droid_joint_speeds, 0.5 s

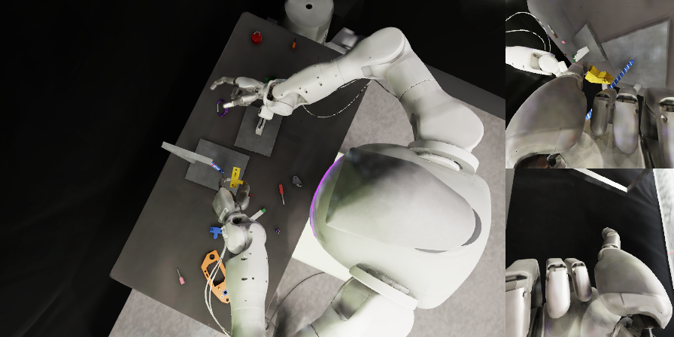R joints 69 -46 -8 83 0 -32 27, 581 -131 186, 55 84 3, -71 44 54, 93, tips -67 -32 200, -70 -143 201, -29 -70 100, -9 -76 95, 8 -85 85. L joints 109 -57 -47 116 -52 -21 -18, 411 95 151, -4 -62 -78, 96 20 -21, 41, tips -49 72 196, -48 123 196, -23 78 97, -4 79 90, 17 85 83. Camera 347 107 1089, 4 -9 -100, -90 -44 0

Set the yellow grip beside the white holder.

[0.00, 0.00, 0.00, 0.00, 0.00, 0.00, 0.00, 0.00, 0.000, 0.000, 0.000, 0.000, 0.000, 0.000, 0.000, 0.000, 0.000, 0.000, 0.000, 0.000, 0.000, 0.000, 0.000, -0.11, 0.34, 0.06, 0.17, 0.14, -0.16, -0.17, 1.00, 0.000, 0.000, 0.000, 0.000, 0.000, 0.000, 0.000, 0.000, 0.000, 0.000, 0.000, 0.000, 0.000, 0.000, 0.000]
